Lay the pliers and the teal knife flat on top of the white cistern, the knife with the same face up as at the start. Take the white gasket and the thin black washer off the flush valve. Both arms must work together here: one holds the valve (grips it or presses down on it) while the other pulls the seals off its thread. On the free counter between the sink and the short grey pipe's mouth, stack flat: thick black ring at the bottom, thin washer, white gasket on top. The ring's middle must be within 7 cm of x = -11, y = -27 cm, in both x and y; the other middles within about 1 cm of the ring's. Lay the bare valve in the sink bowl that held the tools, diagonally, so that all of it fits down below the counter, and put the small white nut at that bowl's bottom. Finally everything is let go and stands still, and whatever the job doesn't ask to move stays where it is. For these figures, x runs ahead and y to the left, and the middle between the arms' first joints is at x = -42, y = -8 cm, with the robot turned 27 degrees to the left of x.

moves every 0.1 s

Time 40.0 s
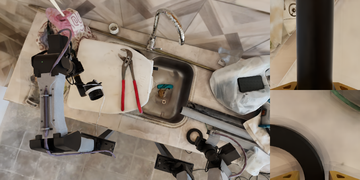C582 R596709206511594531593501463033 L427662294480596518589510544027

R500500499500501500520
hold
hold
hold
R499493502499499501500
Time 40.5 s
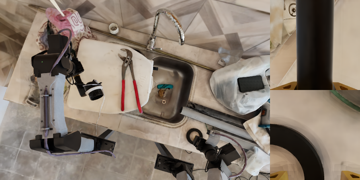C582 R596709206511594531593501463044 L427662294480596518589510544027

R498484504
R498466515500492499500
R503448530503487496500
R500445546504478495505
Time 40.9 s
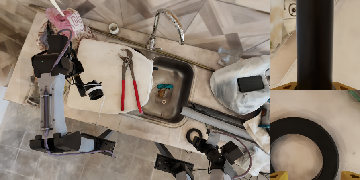C582 R592701208504596529595504470045 L427662294480596518589510544027

R494450555504472496505
R487458559503468498505
R484463560502466500500
R482469560502465499500
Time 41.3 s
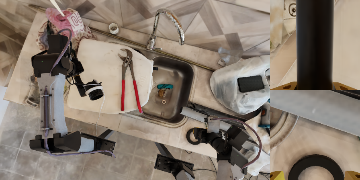C582 R587688225495595529600505503050 L427662294480596518589510544027

R481475561502465499500
R478485560502464499500
R477493560502464498500
R476503559502463498500
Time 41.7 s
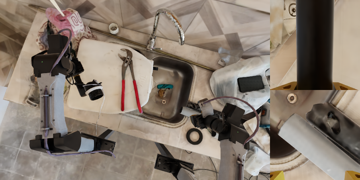C582 R581685244485595526592505538050 L427662294480596518589510544027

R475510559502463498500
R474520557502464498500
R473526556503464498500
R475532553503465498500
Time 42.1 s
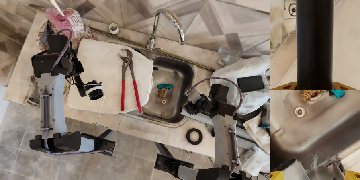C582 R573694260477596517573505568050 L427662294480596518589510544027

R477535554504466498500
R479540551504468499500
R479544549504469499500
R481549545504471500500
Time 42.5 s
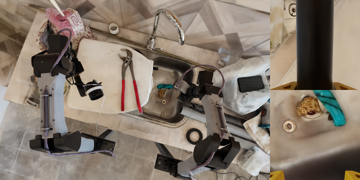C582 R567708274474596510550505587050 L427662294480596518589510544027

R482552542504472501500
R483551538503474501500
R484550536503476501500
R485542530503479501500
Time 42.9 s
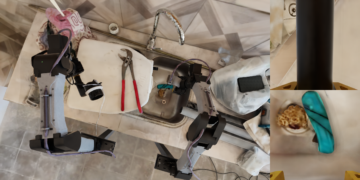C582 R564726285471596505529504596050 L427662294480596518589510544027

R486535524503482502500
R488524517502486502500
R489517514502489501500
R490510509502492501500
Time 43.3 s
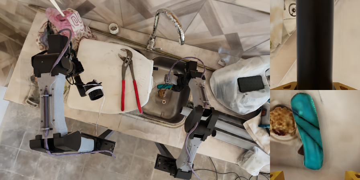C582 R562733289470595503518503598050 L427662294480596518589510544027

R491507506501494501500
R492506505501496501500
R492506504501496501500
R492506504500497501500
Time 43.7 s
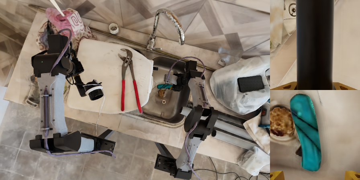C582 R562733290470595503516502599050 L427662294480596518589510544027

R492506503500497501500
R493506503
R495503501
R498501501
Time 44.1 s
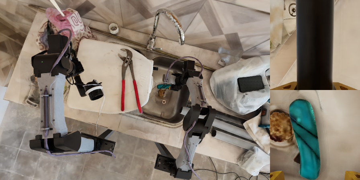C582 R560734291469595502514502599050 L427662294480596518589510544027

hold
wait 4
R495513496500494500500
R491523493500490500500
R490525492499489500500
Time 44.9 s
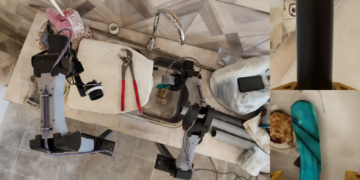C582 R559738290469595500508503600050 L427662294480596518589510544027

R490526493499491500500
R493523495500494500500
R496520498501496500500
R497514497
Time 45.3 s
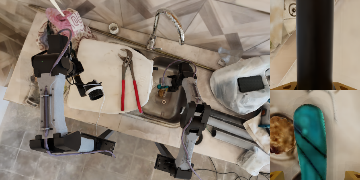C582 R556744289469595498502503600050 L427662294480596518589510544027

R497514496
R497513497
R497514496
R497514496
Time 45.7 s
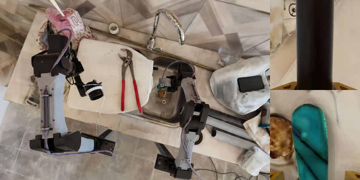C582 R556747289469595498501503600050 L427662294480596518589510544027

R497513497
R497512498
R498510498
R498507498
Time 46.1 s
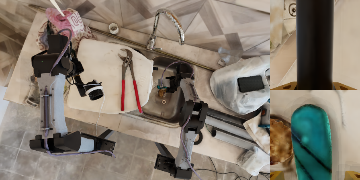C582 R555750288469595497501503600050 L427662294480596518589510544027

R499504499
R499503499
R499503499
R499503499
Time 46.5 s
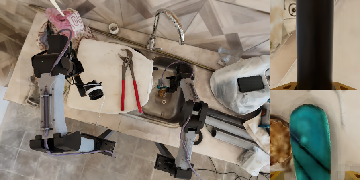C582 R556750289469595498501503600050 L427662294480596518589510544027

R499503498
R499503497
R499503496
R499503496
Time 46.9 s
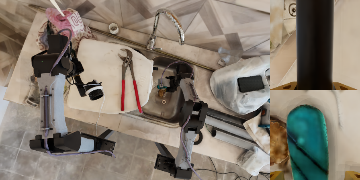C582 R555750289469595498501502600050 L427662294480596518589510544027

R499503496
R500501497
R500501498
hold
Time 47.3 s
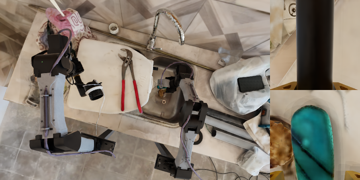C582 R555751288469595497501503600050 L427662294480596518589510544027

hold
hold
R500500500500500500460
R500500500500500500460
R500500500500500500471
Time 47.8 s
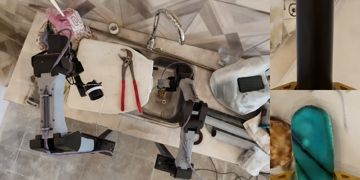C582 R555751288469595497501503600030 L427662294480596518589510544027

R500500500500500500470
R500500500500500500470
R500491500
R500483500
R500463501501506500490
R500443501501511500490
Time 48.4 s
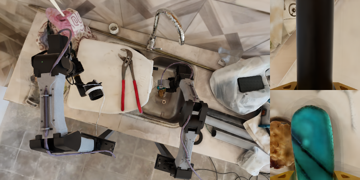C582 R555750285468595495503506600030 L427662294480596518589510544027

R501422506503520500490
R502404516507527499490
R502398518507533499490
R501401513505536499490
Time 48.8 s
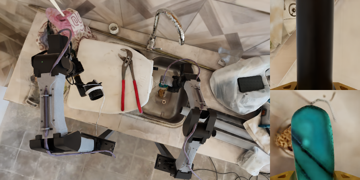C582 R555728286469595504527505596030 L427662294480596518589510544027

R499409507503538500490
R497414504502538500490
R493415504503538500490
R490415504504538501490
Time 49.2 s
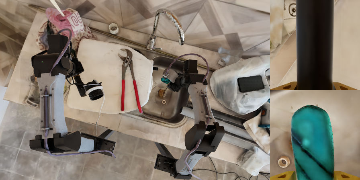C582 R552706287472595514559506581030 L427662294480596518589510544027

R483417504505538502490
R478418504506538503490
R472420506507538504490
R468420508508538505490
